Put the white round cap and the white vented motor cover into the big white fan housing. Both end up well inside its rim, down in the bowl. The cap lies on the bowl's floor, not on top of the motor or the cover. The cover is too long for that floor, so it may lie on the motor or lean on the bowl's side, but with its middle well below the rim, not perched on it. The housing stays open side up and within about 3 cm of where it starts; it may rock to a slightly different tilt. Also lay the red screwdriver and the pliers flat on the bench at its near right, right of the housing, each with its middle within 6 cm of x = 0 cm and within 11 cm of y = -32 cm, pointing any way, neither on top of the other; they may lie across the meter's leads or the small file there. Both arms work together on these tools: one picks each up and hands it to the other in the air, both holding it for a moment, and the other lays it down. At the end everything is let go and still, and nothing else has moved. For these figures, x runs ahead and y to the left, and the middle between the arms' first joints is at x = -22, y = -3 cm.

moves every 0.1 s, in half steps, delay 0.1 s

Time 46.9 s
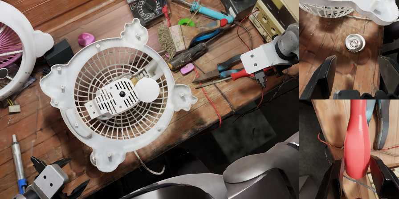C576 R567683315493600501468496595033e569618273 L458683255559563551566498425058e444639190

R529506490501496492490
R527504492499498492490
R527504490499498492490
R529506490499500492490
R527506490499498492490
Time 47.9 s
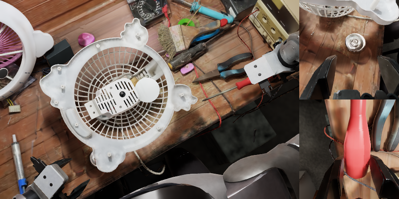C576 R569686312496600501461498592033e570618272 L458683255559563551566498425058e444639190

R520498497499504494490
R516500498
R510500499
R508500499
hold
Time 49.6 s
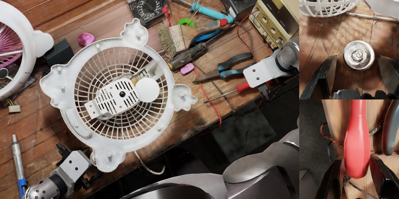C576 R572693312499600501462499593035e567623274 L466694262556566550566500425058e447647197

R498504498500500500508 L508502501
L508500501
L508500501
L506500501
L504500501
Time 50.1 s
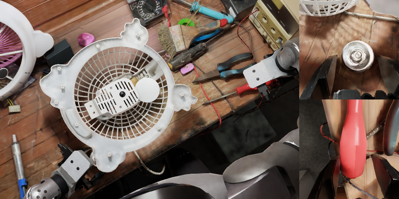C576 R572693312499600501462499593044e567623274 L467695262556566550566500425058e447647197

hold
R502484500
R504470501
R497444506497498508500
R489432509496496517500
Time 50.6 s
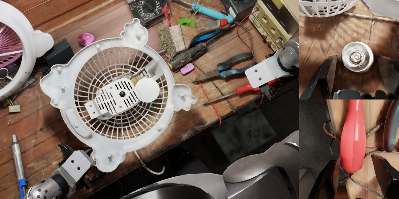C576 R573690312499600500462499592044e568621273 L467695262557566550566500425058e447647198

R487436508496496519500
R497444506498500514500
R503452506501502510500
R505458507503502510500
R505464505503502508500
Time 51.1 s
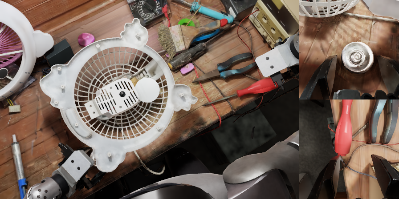C576 R572679313490599498460498592044e569617274 L467695262557566550566500425058e447647198

R503472506503502508500
R503474506503502506500
R503478506
R505480505
R505482505503502504500
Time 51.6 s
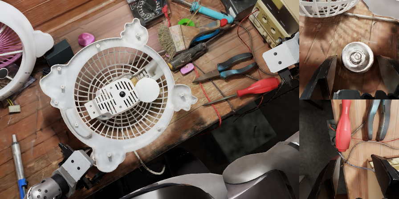C576 R572674313486599498461496592044e569615274 L467695262557566550566500425058e447647198

R505480505
R503482506
R501486504
R501488506
R501490506
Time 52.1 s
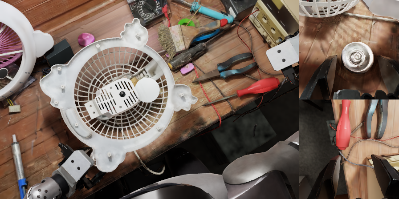C576 R573672314485599498461496592044e569615274 L467695262557566550566500425058e447647198

R501492504
R503494504
R501494504
R500496502
hold
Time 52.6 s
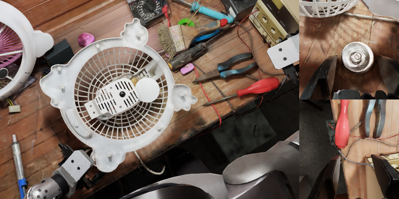C576 R573671314485599499462495592044e569614274 L467695262557566550566500425058e447647198

hold
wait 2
L504500501
L507500505
L504500503500500500472
L502500502498500502472
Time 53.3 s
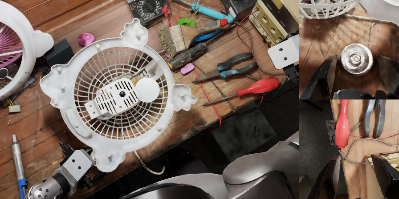C576 R573671314485599500462495592044e569614274 L468694263557565550566499425052e448647198

L500500500498500502485
L500500500500500502486
L498500500500500502486
L498500500500500502486
hold
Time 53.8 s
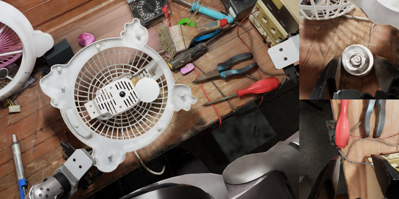C576 R573671314485599500462495592044e569614274 L468694263557566549566499425044e448647198

hold
L489488491
L480476483
L455446468501498496490
L438424458503494490490
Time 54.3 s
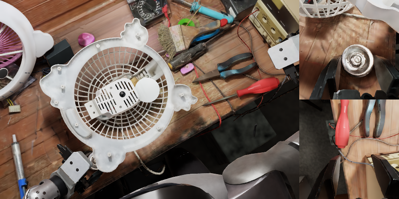C576 R573671314485599500462495592044e569614274 L466692260556567549566499425044e446645195

L428400461506490485490
L427388469506488483490
L438376492502486484490
L449370509496482484490
L477380543488478487490
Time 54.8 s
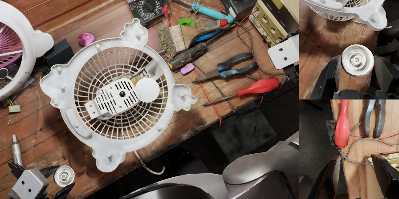C576 R573671314485599500462495592044e569614274 L452671253559561552571491430044e441633188

L497392569482476488490
L522432576481478492490
L535470564479478493490
L545496555477480495490
L530506530479488497490
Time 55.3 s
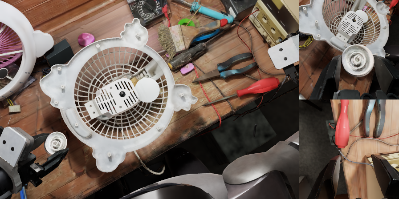C576 R573671314485599500462495592044e569614274 L454653269554563556580483442044e430629201

L537522521482490498490
L544532529486484502490
L551528538490486503490
L541526521488492502490e500510546
L530528514490490501490e500502530
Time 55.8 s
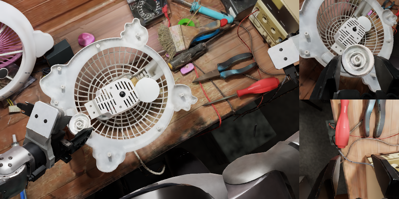C576 R573671314485599500462495592044e569614274 L465656277548568556584480450044e428635217

L526522517496490501490
L527516519500492500490
L520514517500492502490
L514510516500492502490
L512506515500494500490
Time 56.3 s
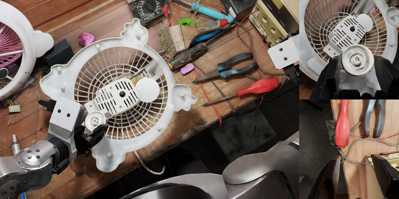C576 R573671314485599500462495592044e569614274 L471661280544570556587481455044e429637222

L506504511
L506502511
L506502513500494502490
L506504515502494502490
L508504511
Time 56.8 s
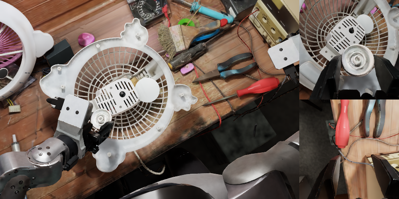C576 R573671314485599500462495592044e569614274 L473663281542571556588482457044e430639225

L501502510
L495498509
L495496509
L495496509
L495496509
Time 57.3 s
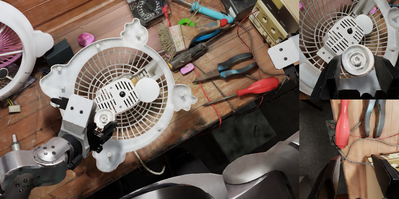C576 R573671314485599500462495592044e569614274 L475664281542571557589482457044e431640226

L497496506
L499496504
L499496504
hold
hold
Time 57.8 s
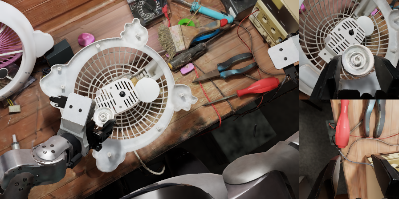C576 R573671314485599500462495592044e569614274 L474663282542571557589482458044e431640226

hold
hold
L516512498494492501490
L530526498490484503490
L551544491482478504490
L557554488479474507490
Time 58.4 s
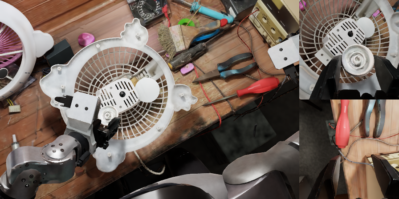C576 R573671314485599500462495592044e569614274 L477665283537572559592481465044e434643228

L549548490480478505490
L537552491481474507490
L530558496477468509490
L522562501475464511490
L506562503473462512490
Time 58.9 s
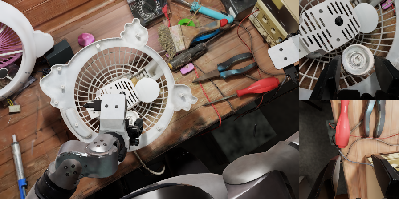C576 R573671314485599500462495592044e569614274 L487676283523581553597480489044e446651233

L495558505477466511490
L495550505481470509490
L494536503487480508490
L498524500491488505490
L502512498496496503490
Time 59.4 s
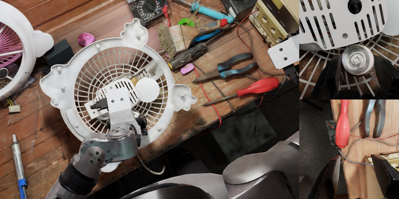C576 R573671314485599500462495592044e569614274 L487686285506590544598486515044e454654235

L506504497
L506500499500502500514
L508500497500504500509
L508500497500504500505
L508498497
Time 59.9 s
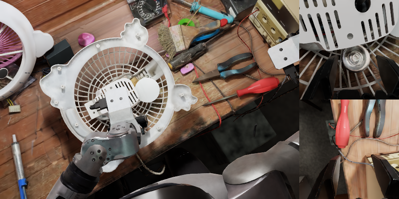C576 R573671314485599500462495592044e569614274 L486687285504591542598487518054e455654235

L508498497
L506498499
hold
hold
L502488498506508499500
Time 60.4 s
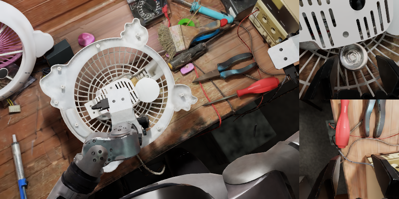C576 R573671314485599500462495592044e569614274 L487687285505590542598487516053e455654235

L503478496510516499500
L505462493518524496500
L505454489521528493500
L500440488527526490500
L496432488528522486500
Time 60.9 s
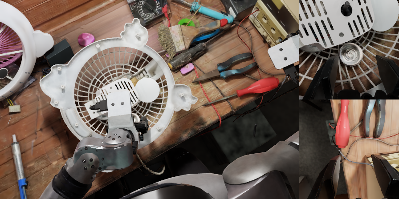C576 R573671314485599500462495592044e569614274 L487680283513585551599485500053e450653233

L495430491528518486500
L493432491528516486500
L495448493523512489500
L495464495515508494500
L496482499508502497500
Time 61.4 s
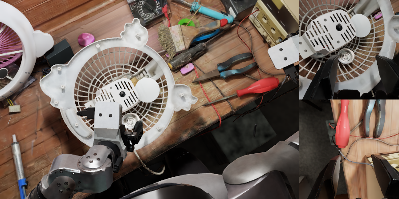C576 R573671314485599500462495592044e569614274 L486667281528572564596478483053e443651228

L494494501
L496500501
L494502501
L494502501
L494502501
hold
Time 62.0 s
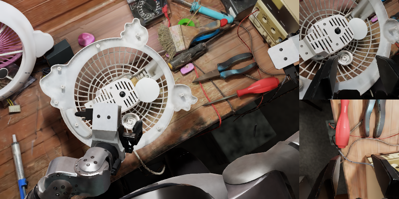C576 R573671314485599500462495592044e569614274 L486665281529570565596477482053e443650228

hold
hold
hold
hold
hold
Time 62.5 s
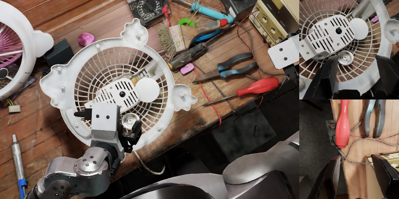C576 R573671314485599500462495592044e569614274 L486666281528570565596477482053e443650228

hold
hold
hold
hold
hold
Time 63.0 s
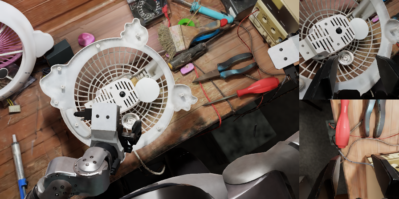C576 R573671314485599500462495592044e569614274 L486666281528570565596477483053e442650228

hold
hold
hold
hold
hold
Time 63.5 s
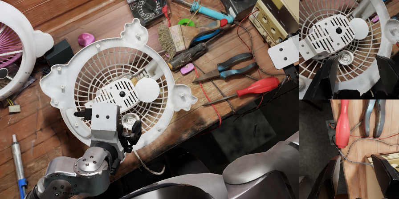C576 R573671314485599500462495592044e569614274 L486666281528570565596477483053e442650228

done
